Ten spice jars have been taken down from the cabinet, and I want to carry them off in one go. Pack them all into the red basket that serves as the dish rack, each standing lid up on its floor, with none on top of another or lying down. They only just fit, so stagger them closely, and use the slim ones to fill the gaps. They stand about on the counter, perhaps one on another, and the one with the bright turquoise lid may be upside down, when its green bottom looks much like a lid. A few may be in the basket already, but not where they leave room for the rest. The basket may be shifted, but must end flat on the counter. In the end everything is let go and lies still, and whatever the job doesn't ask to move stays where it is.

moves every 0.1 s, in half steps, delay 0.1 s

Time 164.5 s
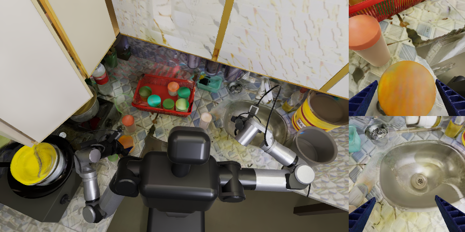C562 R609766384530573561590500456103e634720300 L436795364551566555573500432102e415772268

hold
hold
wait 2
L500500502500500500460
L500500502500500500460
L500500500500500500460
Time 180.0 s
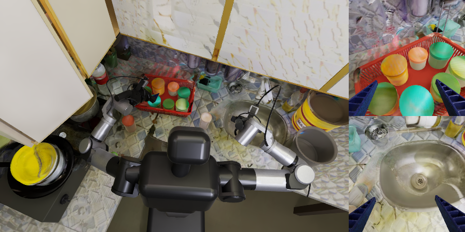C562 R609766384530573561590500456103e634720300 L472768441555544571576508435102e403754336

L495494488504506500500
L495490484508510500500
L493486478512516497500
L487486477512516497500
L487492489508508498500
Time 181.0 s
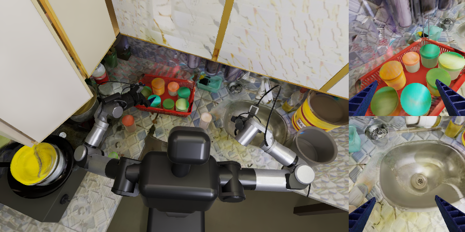C562 R609766384530573561590500456103e634720300 L469763434567534566565517426102e399755328

hold
L498502496e500504496
L495504486496500496500e499512488
L491508470494502492500e499520476
L482512457492500490500e500528462
L471516445490498491500e499534448
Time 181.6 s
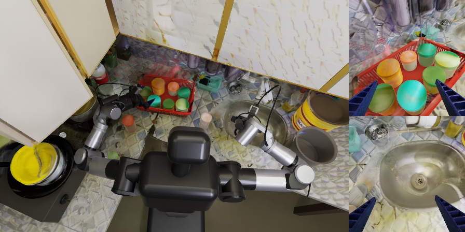C562 R609766384530573561590500456103e634720300 L468765430569534564565512425102e399758325

L463516432490498491500e501536434
L448518420488496491500e502536422
L438522411488494493500e506532410
L427522401488492497500e509526397
L419524392488490501500e513518389
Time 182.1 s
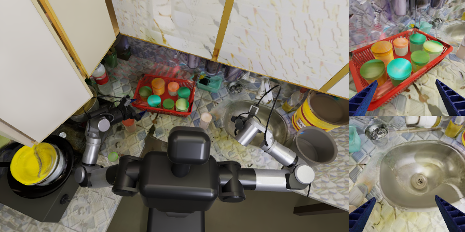C562 R609766384530573561590500456103e634720300 L455770410569536563568499426102e400766305

L416524382486486507500e518508383
L418526374485486511500e524498381
L421524368485486515500e530486382
L425524365481484519500e534474384
L433522365479486523500e537466394
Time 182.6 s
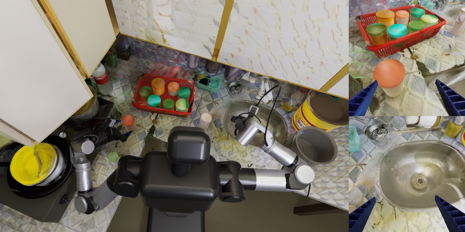C562 R609766384530573561590500456103e634720300 L432778373556552564577495437102e407766273

L446518371479488523500e539460406
L456512380477488523500e538458418
L467508395477490521500e535458434
L476506415481494519500e530464448
L483504435487496515500e524472463
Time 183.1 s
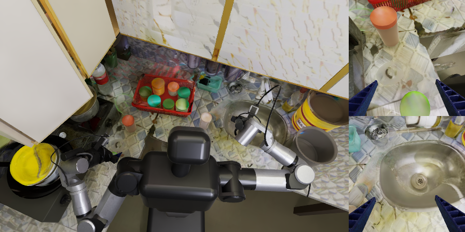C562 R609766384530573561590500456103e634720300 L421781344538573556583499444102e416757254

L492500460492498508500e517484477
L497500486e506494492
hold
hold
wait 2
L502508498500500500483
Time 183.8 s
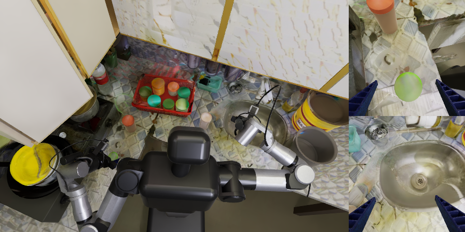C562 R609766384530573561590500456103e634720300 L420781339535576554584501445102e419754250

L502514498500500500483
L504516500500500498490
L504514500e506488490
L502512500e505484488
L502510498
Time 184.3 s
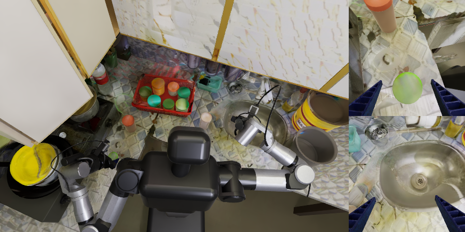C562 R609766384530573561590500456103e634720300 L421785339536576554583500445086e420754248

L500508500
L500508500
L500510500
L500510500
L500508502
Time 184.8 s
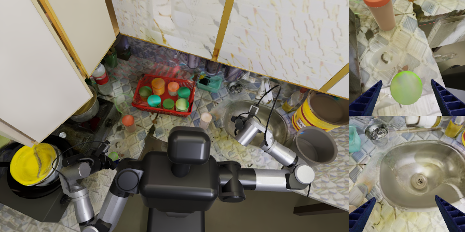C562 R609766384530573561590500456103e634720300 L421787339536576554583500445086e422754248

L500508502
L498508500
L498508500
L500508502
L500508502
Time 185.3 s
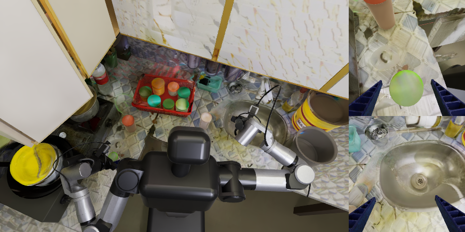C562 R609766384530573561590500456103e634720300 L421789339536576554583500445086e422755248

L500508500
L500508500
L500506502
hold
hold
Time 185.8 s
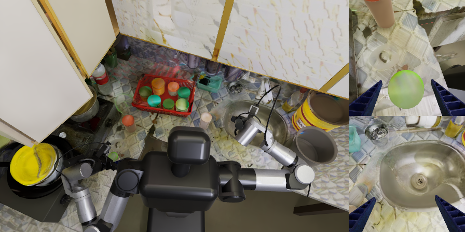C562 R609766384530573561590500456103e634720300 L421790339536576554583500445086e423756248

hold
L498500500500498500460
L498500500500498500460
L500500500500500500460
L500500500500500500460
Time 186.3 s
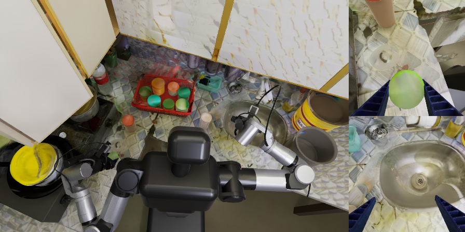C562 R609766384530573561590500456103e634720300 L421791339535576554584500445055e423756248

L500500500500500500460
L500500500500500500460
L500488500
L500476500
L500470498
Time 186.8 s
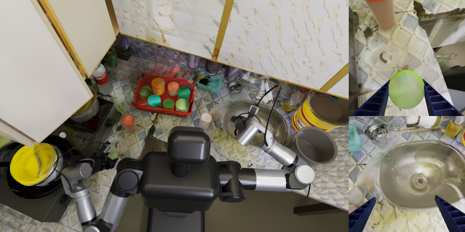C562 R609766384530573561590500456103e634720300 L421788339536576554584500446055e423756248

L500476498
L500488500
hold
hold
hold
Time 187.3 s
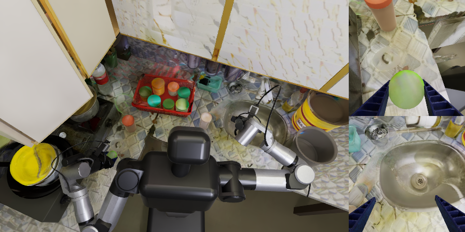C562 R609766384530573561590500456103e634720300 L421785339535576554584500446055e420754248

L504498504e494502504
L515500521502504496490e483510517
L530500545504510492490e468522538
L545496564505514488490e455534558
L558490577507518486490e448538577
L568484585505520486490e443536595
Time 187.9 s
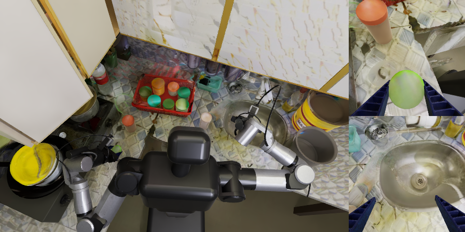C562 R609766384530573561590500456103e634720300 L428785349544572553579496439055e413758258

L578478588506522490490e441530611
L584470586506524494490e444520625
L584464582504524498490e449506635
L580458576502520502490e455490638
L573456568502518508490e465474634
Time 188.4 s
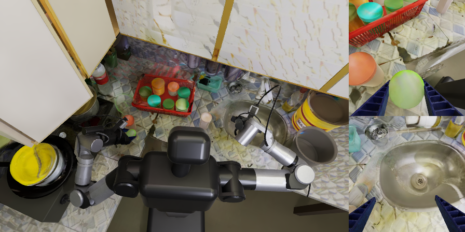C562 R609766384530573561590500456103e634720300 L451776373559568544565493425055e399762291

L563456561505514514490e472460626
L551454556507508516490e481448611
L540454550507504516490e487442595
L528458545507500516490e492440578
L518462537509498516490e495442560
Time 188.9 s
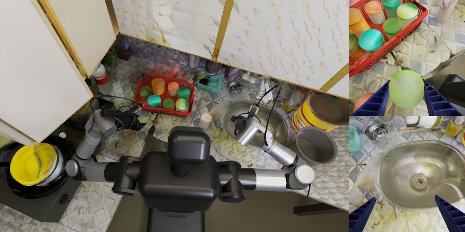C562 R609766384530573561590500456103e634720300 L463765387552573544561505421055e393750317

L512466531509496512490e498450544
L507474524506496508490e499462530
L503484514504496506490e501476518
L500494506e500490508
hold
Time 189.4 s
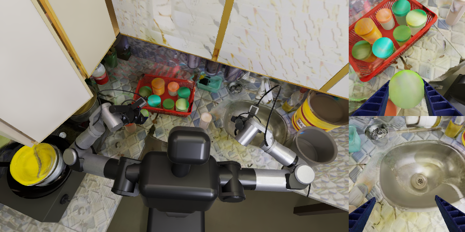C562 R609766384530573561590500456103e634720300 L464760392545574549563512423055e392741326

hold
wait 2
L497500514498496498490e502500508
L488498547496480492490e511502523
L478500587491462486490e522506543
L472506614489450487490e533502562
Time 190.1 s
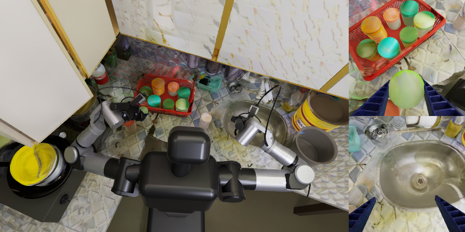C562 R609766384530573561590500456103e634720300 L462759402541574553574507433055e395741331

L466514628487440489490e542496572
L464518628488438491490e548488576
L464518618492440496490e550482572
L465512600496446502490e547478562
L472506573498458504490e540478546
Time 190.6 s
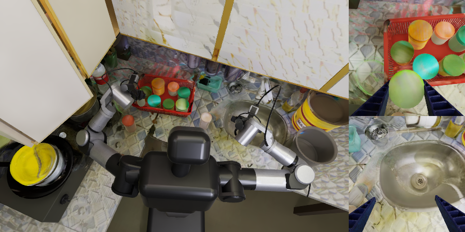C562 R609766384530573561590500456103e634720300 L452763431515576563598498479055e404739346

L482500543500474504490e525486527
L493500516500490502490e510494509
hold
hold
hold
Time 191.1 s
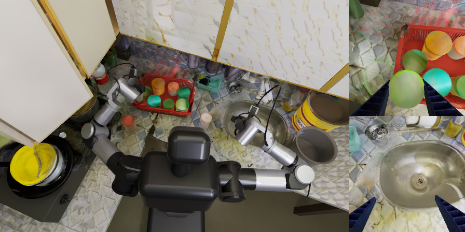C562 R609766384530573561590500456103e634720300 L448763439503577564600501495055e409737352

hold
L500512498
L500524498
L498522498
L500522498
L500526500
L500532498e489504489
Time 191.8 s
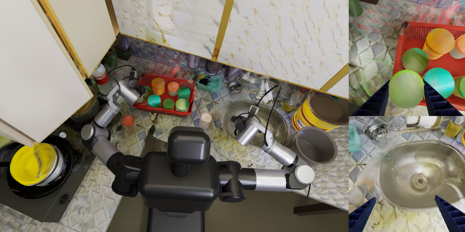C562 R609766384530573561590500456103e634720300 L448768439503577564600500495055e409739351

L502530498e492504490
L500530498
L500528500
L500528498
L502520498
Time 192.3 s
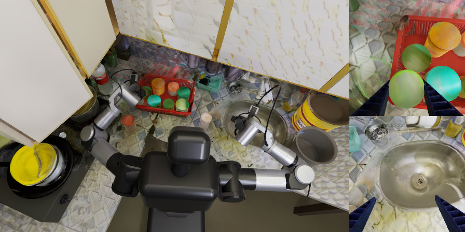C562 R609766384530573561590500456103e634720300 L448776439503577564600500495055e407741349

L502518498
L502518500
L500520500
L500518500
L500516500
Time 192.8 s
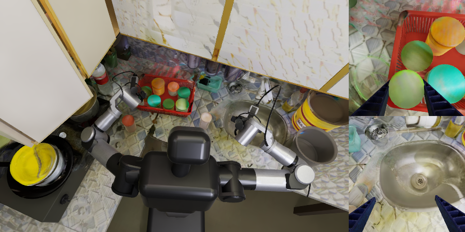C562 R609766384530573561590500456103e634720300 L448780439503577564600500495055e407743348

L500514500
L500512500
L500512498
L500512498
L502510500
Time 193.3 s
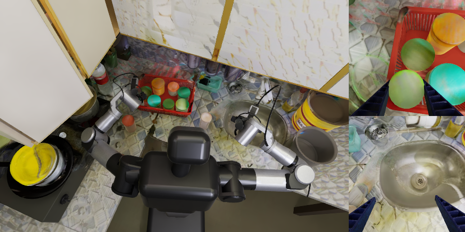C562 R609766384530573561590500456103e634720300 L448784438503577564600500495055e407745347

L502510500
L500510500
L500510500
L500510500
L500510500
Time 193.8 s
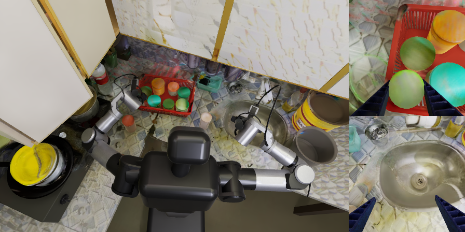C562 R609766384530573561590500456103e634720300 L448785438503577564600500495055e407746347

L500510500
L500510500
L500512500
L500508500
L498504498
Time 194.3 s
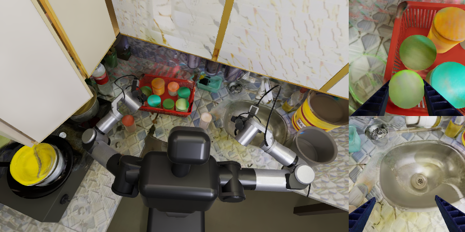C562 R609766384530573561590500456103e634720300 L449788438503577564600500495055e407747346

hold
hold
hold
hold
L500498502502500500531
L500498502500500500531
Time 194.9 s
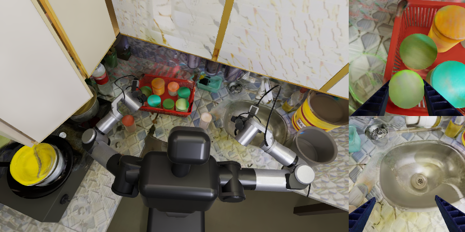C562 R609766384530573561590500456103e634720300 L448788438503576565600500495060e407747346

L500500500500500500525
L500500498500500500507
L500490498
L500478500
L502470500
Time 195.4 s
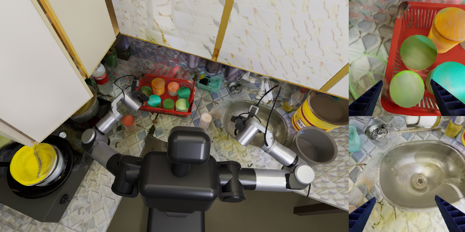C562 R609766384530573561590500456103e634720300 L448786438503576565600500495085e407746346

L500470500
L500472500
L500484500
L500496500
hold
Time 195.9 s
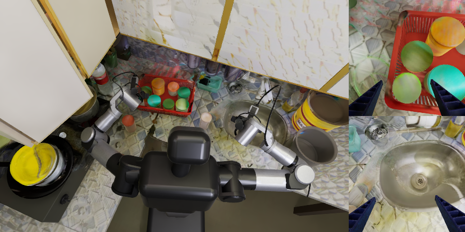C562 R609766384530573561590500456103e634720300 L448780439503576565600500495085e407743347

hold
L500500496e498496500
L501494488498498498500e494488498
L503488478498494498500e488476497
L502486466498490498500e482464493
L500488452496486498500e477456489
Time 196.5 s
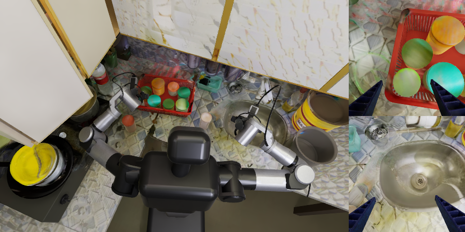C562 R609766384530573561590500456103e634720300 L448779435502577564600498499085e405740346

L493492442494484498500e477450485
L487498435494480500500e475446479
L478504427492476500500e477444477
L472508419490476500500e477444471
L464510418490474500500e478446469
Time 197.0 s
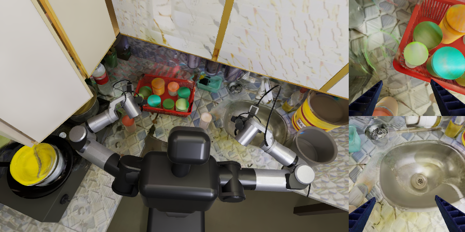C562 R609766384530573561590500456103e634720300 L444778418491581558598496520085e399726341

L462512420490474502500e482452469
L464512426492476502500e487460471
L469510435494478502500e489468473
L473508449494482502500e493476480
L484506469496490500500e495486486
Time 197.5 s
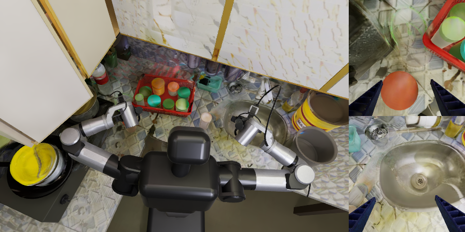C562 R609766384530573561590500456103e634720300 L435780400478585548590499543085e395715334

L495502486e498494494
L500502496
hold
hold
hold
L500508500500500500518
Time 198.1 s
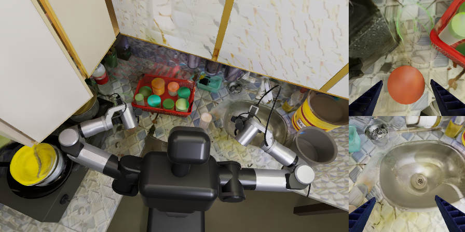C562 R609766384530573561590500456103e634720300 L433781397476585547589500546085e394714333

L500516498500500500518
L500518498500502500510
L502516498
L500514498
L500510498
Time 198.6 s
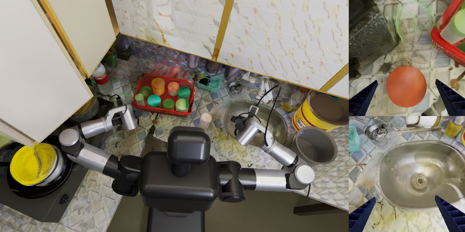C562 R609766384530573561590500456103e634720300 L433784397477585547589500545102e394715332

L502510498
L502510500
L502512500
L500510500
L500510498
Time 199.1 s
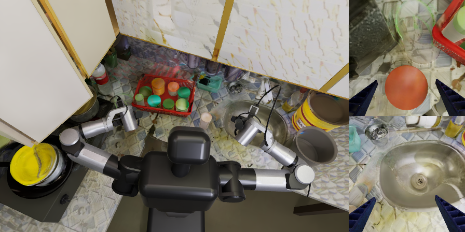C562 R609766384530573561590500456103e634720300 L433786397477585547589500545102e394716333

L500510498
L502510500
L502510500
L502510500
L500512500
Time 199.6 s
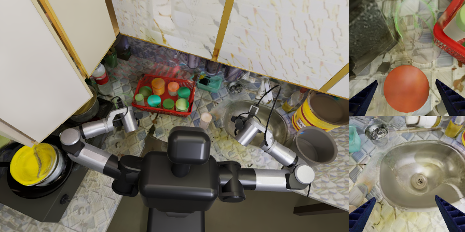C562 R609766384530573561590500456103e634720300 L433788397477585547589500545102e394717333

L500512500
L500510498
L502506500
hold
hold
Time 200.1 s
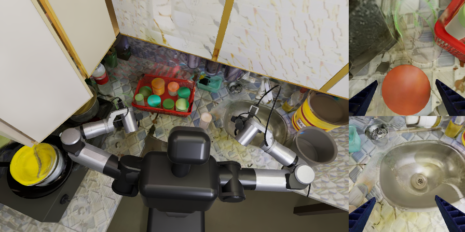C562 R609766384530573561590500456103e634720300 L433790397477585547589500545102e394717333

hold
hold
L498500500500498500460
L498500500500498500460
L500500500500500500460
L502500500500500500460
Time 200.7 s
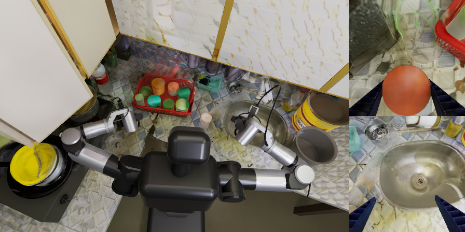C562 R609766384530573561590500456103e634720300 L433790397476585547589500546075e394718333

L502500500500500500460
L502500500500500500460
L502488500
L502476500
L502468504
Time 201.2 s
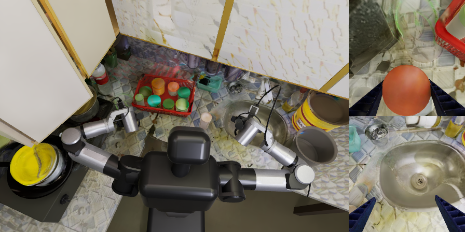C562 R609766384530573561590500456103e634720300 L433788396476585546589500546075e394717334

L502468504500502500490
L506470504496500498490
L512472505494498498490
L518472507494500498490
L518472507494500496490
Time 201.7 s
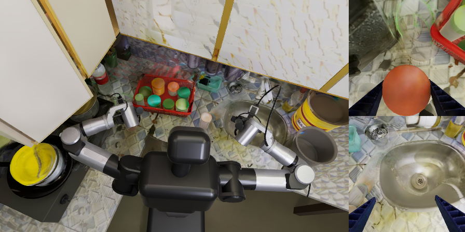C562 R609766384530573561590500456103e634720300 L435782396477587542589502546075e396715335

L518472509496498496490
L516472507496498496490
L518474505494500496490e515484517
L514478505e513480513
L514480505496502498490
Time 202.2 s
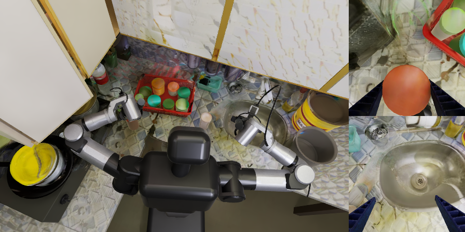C562 R609766384530573561590500456103e634720300 L439776398479590537589502546075e399714341

L518480503492502498490
L522478505494502498490
L524476505496502498490
L518480503496502498490e514474509
L510488504e506474500
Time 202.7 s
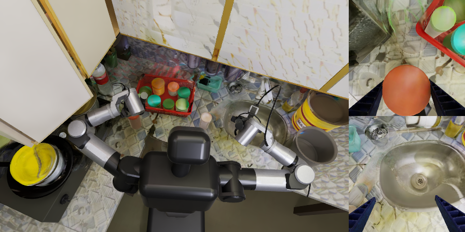C562 R609766384530573561590500456103e634720300 L445771398481593532590503544075e403713345

L498494502
hold
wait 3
L506496508500502498490e504500504
L520490531504508498490e511504515
L539478560508514496490e523508529
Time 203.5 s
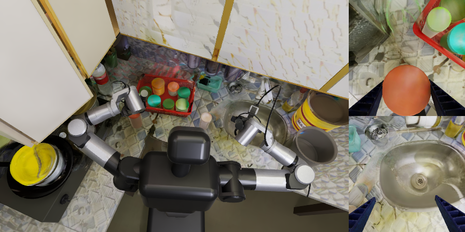C562 R609766384530573561590500456103e634720300 L445770400481593532590503543075e404710346

L554466583512522491490e534512538
L565458601514526491490e544514544
L573456609516528491490e557516551
L579454610516530493490e567516553
L581456606514530495490e577514550
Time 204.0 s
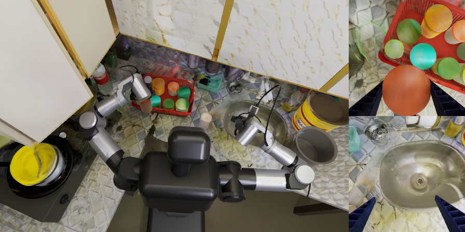C562 R609766384530573561590500456103e634720300 L462761423496589545598495519075e415714356

L581464598512528497490e582512546
L574474586508528500490e584512540
L570486571506526502490e582510532
L563496557504524504490e577508524
L554504543502522506490e571506519
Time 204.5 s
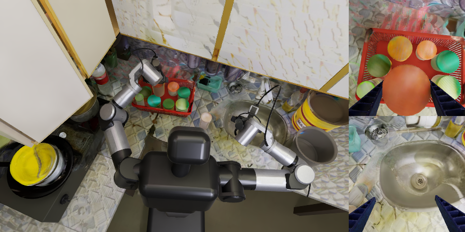C562 R609766384530573561590500456103e634720300 L483755447510585552599497487075e437717367

L544508532500516504490e559506511
L533510520500512504490e544504508
L519506511500506502490e524502503
L506502504e510500502
hold
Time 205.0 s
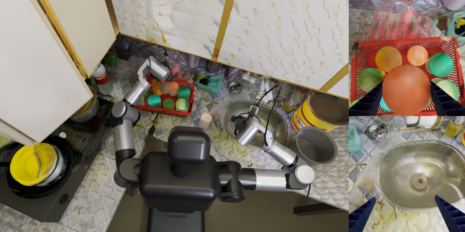C562 R609766384530573561590500456103e634720300 L490757452512585551597500478075e448719370

hold
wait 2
L502512502
L502524502
L500522500
L500522500
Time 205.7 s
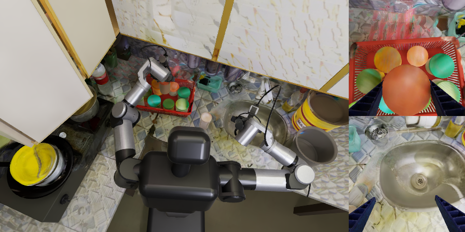C562 R609766384530573561590500456103e634720300 L491760452512585551597500478075e447721370

L500526500
L498532500
L498530500
L498530500
L498530500
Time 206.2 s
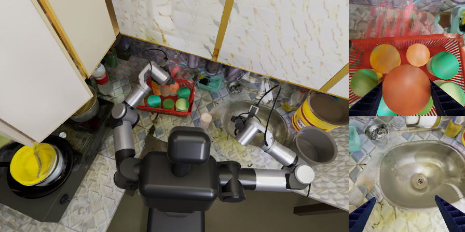C562 R609766384530573561590500456103e634720300 L491766452512585551597499478075e446724370

L496518500
L498518500
L498524500
L498532500
L498530500
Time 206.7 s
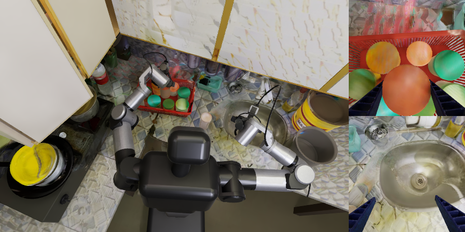C562 R609766384530573561590500456103e634720300 L491772452512585551597500478075e444728370

L500526500
L500524498
L500522500
L500520500
L500518500
